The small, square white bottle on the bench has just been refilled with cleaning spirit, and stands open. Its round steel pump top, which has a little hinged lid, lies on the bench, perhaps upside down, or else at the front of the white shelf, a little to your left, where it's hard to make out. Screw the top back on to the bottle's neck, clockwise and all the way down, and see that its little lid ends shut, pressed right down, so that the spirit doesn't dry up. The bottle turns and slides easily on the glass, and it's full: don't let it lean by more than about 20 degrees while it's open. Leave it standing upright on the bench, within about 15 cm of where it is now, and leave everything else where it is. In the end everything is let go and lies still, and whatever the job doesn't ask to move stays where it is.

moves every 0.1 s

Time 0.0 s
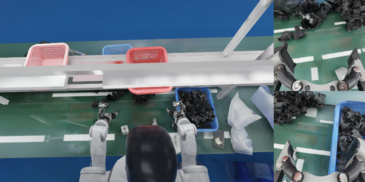C564 R566780347489555583599497515121e577779224 L443781344513559580599497486121e434775219

R491506495496495499495 L498504486502505499500
R482512491493490499495 L496509472504511497500
R483509493494490499500 L492512471502509498500
R482510492493490498495 L492514471503509498495
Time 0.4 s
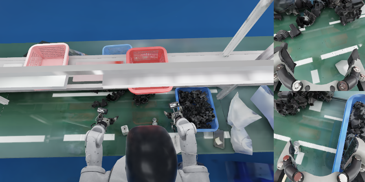C564 R560784344481561577597498525117e578779225 L443784336524555580597495475121e431773210

R477514490491489497495 L496513469505513497495
R483509494494492498500 L494514475501508498500
R482510493493494498492e512498510 L494514479501507498500
R477516489490493496493e513497514 L499513477504512497500
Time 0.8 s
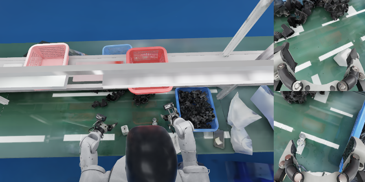C564 R551790339475572564592499538108e581779229 L444788325541547578590493457116e426767198

R480513492492493496500 L496515479502509498500
R480513493491497496492 L497515481502508498495
R477518490488500495492 L501515480504512497495
R477513492490499497495e505497519 L498515483502509498500
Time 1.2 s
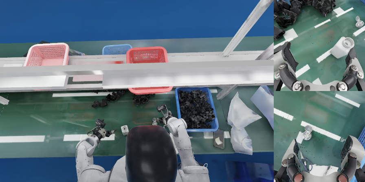C564 R543798334477583551591499542099e583777236 L444793317554541573582492443112e422763194

R479513493490502497492e532487532 L499517485503509498500e472486497
R483518492487506493493 L504519482505514496500e466485501
R485521492486506492489 L507528479503517497495
R494519496487507491493 L507526484504515497495
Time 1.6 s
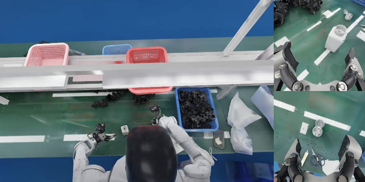C564 R534806328486593535595503532088e597767254 L447800310570533563569493428109e412760195

R493517498487508493489e518456560 L509523490505515496495e474496522
R495515501487508493493e504461553 L511524492505516496500e467494529
R498512504488508494489 L511526494504516497500
R496510503490507496493 L511522497504513497500
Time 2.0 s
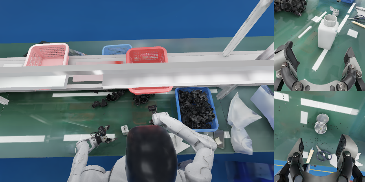C564 R532813326496599516598500520075e599754272 L451809307584523549551496414106e403759205

R495508502492506498495 L509516500503510498500e480495531
R497506502494504499492 L508513501502507499495e480493528
R499504502495503499493 L507512500502507499495
R499504501496503499500e497489512 L506510500502506499500
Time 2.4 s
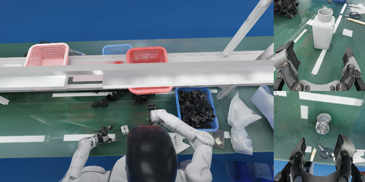C564 R530817326499600507599500514067e596751277 L454814307589519540542498409101e397758216

R499503502497503499500e498488512 L504507502501504500500
R500501504497502499500 L504505502501503500500e490494519
R500501503497502500500 L504505502502504499500e488492521
R499502502497502500500 L503507500501505500500
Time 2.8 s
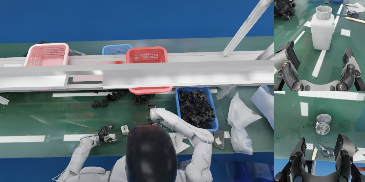C564 R531818326500600502599500510067e595748280 L456817307592518536537499407101e395757222

R499502501e498489509 L503507501501503500500
R498500501e500488509 L502503501
R503498504 Le497498505
R502498504 Le496497504
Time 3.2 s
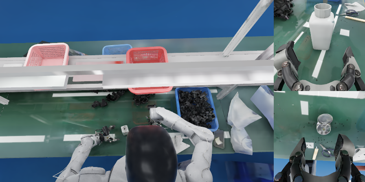C564 R530819326500600500599500510067e595746282 L457818308592517535535500406101e395757225

R501499503
R501499502
hold
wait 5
R502509499 L511503502500500500494
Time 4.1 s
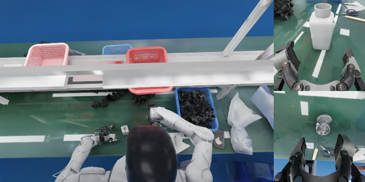C564 R530819327500600501599500510067e595746282 L457818308592517535535500406100e394757225

R504516498 L521506504500500500494
R504516494 L519504503
R502515494e500500500 L515502503500501499494e501501508
R501515496e499498502 L514503504500500500495e500500509
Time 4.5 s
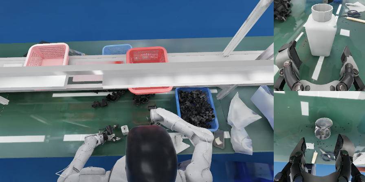C564 R531824325499600501599501510067e595747281 L464820310592517535535500406092e397759227

R504512499 L514503503
R502509501 L512501501
R501508499 L510500502
R499506496 L506500501
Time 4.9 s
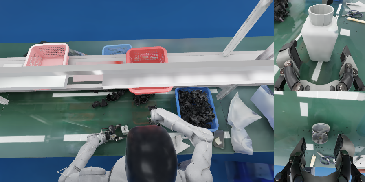C564 R532827327500600502600500510067e595747281 L468821311592517535535500406091e398760229

R499507496 L505500501500500499494e498498507
R499508497 L506501502500500500494e498498508
R499509496e497499502 L507502501
R498509496e497499502 L507501502
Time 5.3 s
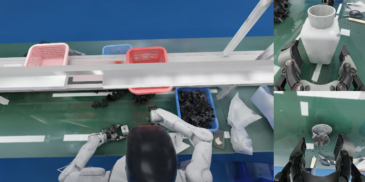C564 R532830326500600501600500510067e594748281 L470821312592518535535500406085e397759230

R500505499 L506500501
R499501500499500500465 L503500500500501499460
R499500500499500500465 L501500500500501500460
R499500500500500500476 L501500500500500500460
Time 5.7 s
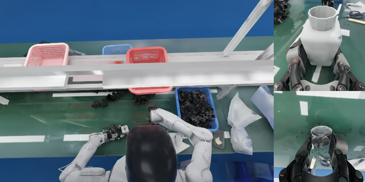C564 R532830326500600500600500510040e594747282 L471821312592517534535500406054e398760231

R499500499500500500492 L501500499500500500464
R499501499500500500492 L501500499500500500469
R500501499500500500492 L501500499500500500469
L501500499500500500469
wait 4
R499491499500492500490
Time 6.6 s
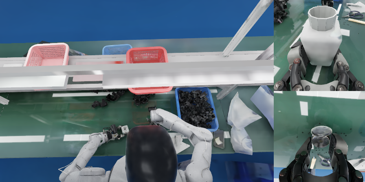C564 R532830325500600500599500512040e594747282 L471821312592517534535500406052e398760231

R499481500500483500490
R498474503501480500490
R498473505501481499490
R496474503501481499490
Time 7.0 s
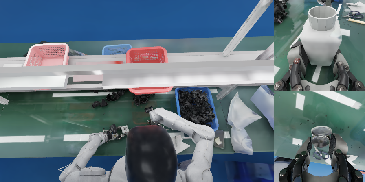C564 R530822324500600499592500539040e596741285 L471821312592517534535500406052e398760231

R494474503501480500490e501473514
R492475502501480500490e499471514
R493475505502480499490
R489476502501480500490
